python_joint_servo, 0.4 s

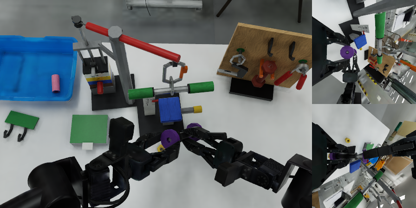R joints -10 -42 51 -77 14 -25 7, 384 -71 144, 49 76 -43, 79 -19 57, 19. L joints -12 44 -57 -113 64 17 17, 354 -17 198, 49 -64 -58, -50 -76 42, 56. Camera 171 15 1012, 33 0 -94, 1 -100 0
right.servo_j([-0.181, -0.728, 0.887, -1.345, 0.239, -0.436, 0.130])
right.gripper.move(0.019)
left.servo_j([-0.215, 0.770, -1.003, -1.974, 1.123, 0.305, 0.305])
left.gripper.move(0.056)

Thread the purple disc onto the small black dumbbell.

right.gripper.move(0.004)
left.servo_j([-0.241, 0.687, -1.023, -1.873, 1.089, 0.304, 0.281])
left.gripper.move(0.041)
